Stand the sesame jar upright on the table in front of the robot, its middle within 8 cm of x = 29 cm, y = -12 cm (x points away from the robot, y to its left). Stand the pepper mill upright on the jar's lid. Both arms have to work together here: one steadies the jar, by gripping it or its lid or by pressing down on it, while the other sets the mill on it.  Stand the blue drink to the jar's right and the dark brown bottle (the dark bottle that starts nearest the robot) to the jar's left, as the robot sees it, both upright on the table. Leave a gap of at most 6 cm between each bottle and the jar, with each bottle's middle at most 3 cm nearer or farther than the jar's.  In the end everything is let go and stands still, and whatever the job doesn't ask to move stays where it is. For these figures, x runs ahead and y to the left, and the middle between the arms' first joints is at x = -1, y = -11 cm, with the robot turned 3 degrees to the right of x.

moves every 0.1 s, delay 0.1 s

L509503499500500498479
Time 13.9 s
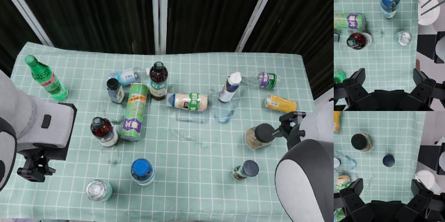C569 R566634274500600500495500400085e560549156 L443636277501600497493497400083e434549161

L519505498500499497479
L539511496501498492483
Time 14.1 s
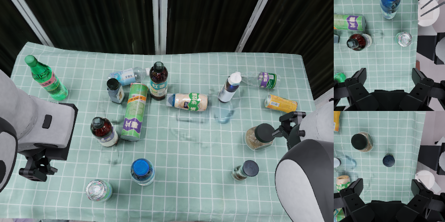C569 R566634274500600500495500400085e560549156 L448637276504600497493497400067e434549161

L551514495501497489493
L558518493501496485500
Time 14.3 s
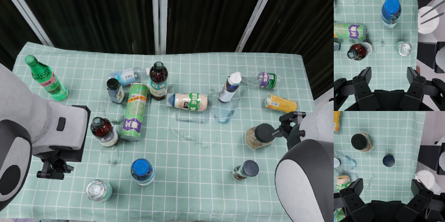C569 R566634274500600500495500400085e560549156 L456639275511599497495498400064e432549161

L559520493501496483500
L556524493501496484500
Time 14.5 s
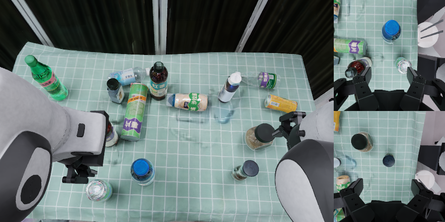C569 R566634274500600500495500400085e560549156 L469643274523597498498499400064e430549162

L551527494501497487500
L534524497501498493500
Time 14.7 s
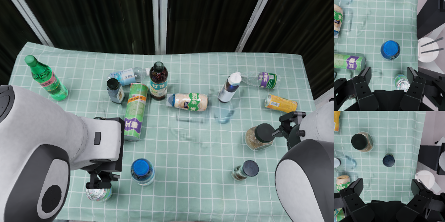C569 R566634274500600500495500400085e560549156 L481650272533594500500499400064e428548165

L520520500
L506509501
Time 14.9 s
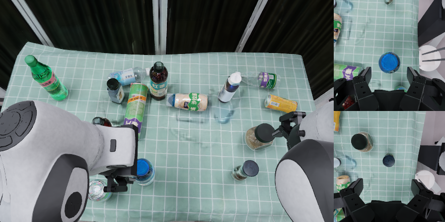C569 R566634274500600500495500400085e560549156 L484653272534594500501500400064e428547168

L503502501
L501498500
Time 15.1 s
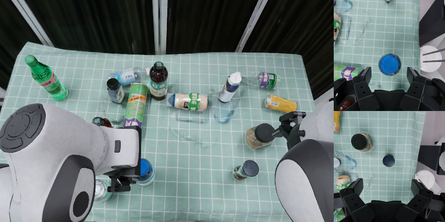C569 R566634274500600500495500400085e560549156 L484654272534594500501500400064e428547168

hold
hold
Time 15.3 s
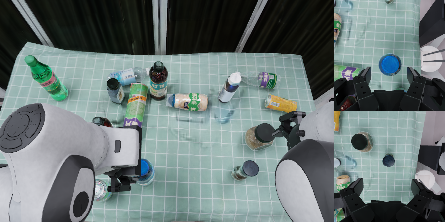C569 R566635274499600500495500400085e560549156 L484654272534594500501500400064e428547168

hold
R503507505 L504507499
R506513511500500499500 L507514498
R514527522500499497500 L509520499
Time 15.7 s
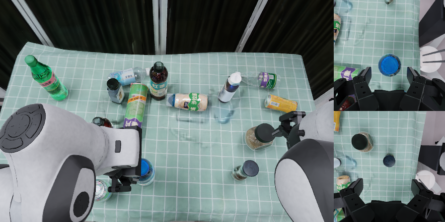C569 R566637276500600500495500400085e560548159 L485656271534594500501499400064e428546170

R518536529500498496500 L509519500
R521543534500498495500 L506515501
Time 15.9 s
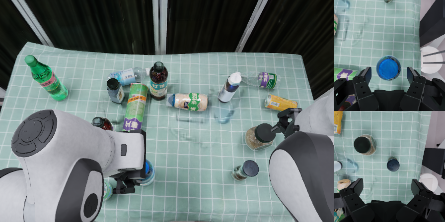C569 R570644281503600500496500400085e560545167 L487660271534594500501499400064e429545173

R523544535500498494500 L505512501
R522545536500499493500 L503507501500500500460
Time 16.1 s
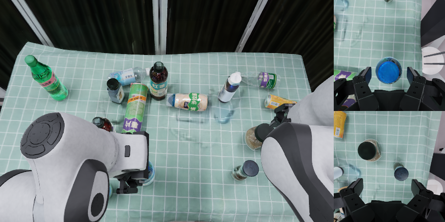C569 R575654288507600500498500400085e561542179 L488662271534594500501500400064e430544176

R520546536499499493500 L502503500500500500460
R516544533500498493500 L501500500500500500460
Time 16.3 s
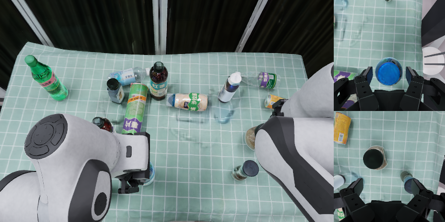C569 R579664295512599500499500400085e562542193 L488663271534594500501499400050e430544177

R515541529500499495500 L501500500500500500460
R511531516500499497500 L501494500500500500461
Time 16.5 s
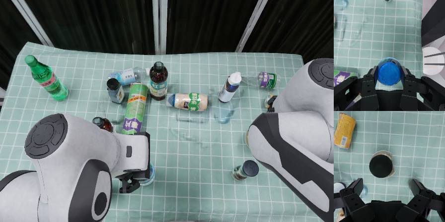C569 R583674301516599500500500400085e564543207 L488663271534594500501499400038e430544177

R508523508500500498500 L500488500500500500463
R503509503 L500482501501500500463
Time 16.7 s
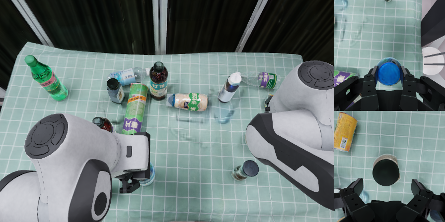C569 R584678303516599499500499400085e564544210 L488662271534594499501499400038e430544175

R501502501 L500481502501500500463
L500489501
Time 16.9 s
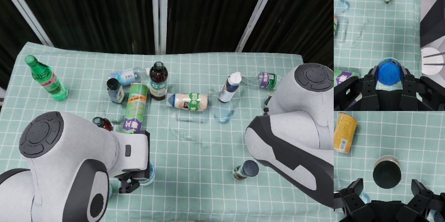C569 R584678303517599500500500400085e565544211 L488658271535594500501500400038e429545172

L500496501e505501496
L500498502e506500498
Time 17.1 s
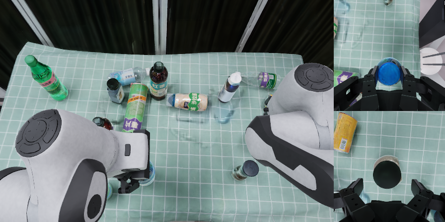C569 R584678303517599500500500400085e565544211 L488657271534594500501500400038e430545171

L501498502
L502497502
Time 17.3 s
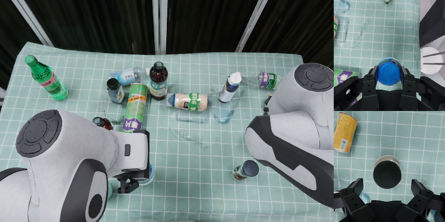C569 R584678303517599500500500400085e565544211 L488658271534594500501499400038e430545171

L501497502
L501498501
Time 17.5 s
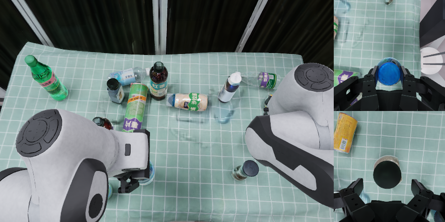C569 R584678303517599500500500400085e565544211 L488657271534594500501500400038e430545171

hold
hold
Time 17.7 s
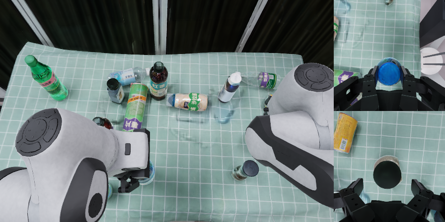C569 R584678303517599500500500400085e565544212 L488657271534594500501500400038e430545171

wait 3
R502509500 L508500500
R504519501 L516500501
R505526501 L533498502
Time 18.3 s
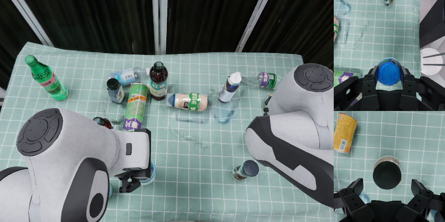C569 R585683303517599499500500400085e565545215 L493657271535594500501500400038e431545173

R505526501 L543497504
R504518501 L552494504
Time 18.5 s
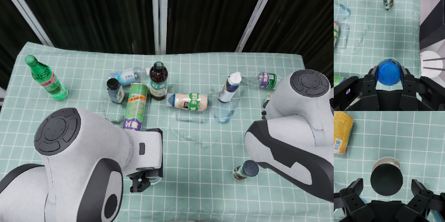C569 R586687303517599500500500400085e566546218 L500656271534594500500500400038e433544176

R503514501 L554493504
R501507501500500500460 L555495503
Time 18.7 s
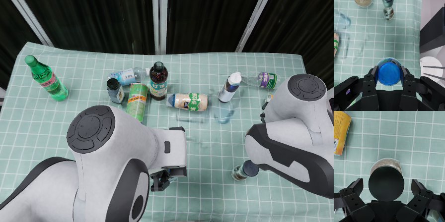C569 R586690303517599500500500400085e567547220 L511654272534594500500500400038e436543181

R500503501500500500460 L555498503
R500500501500500500460 L545507504
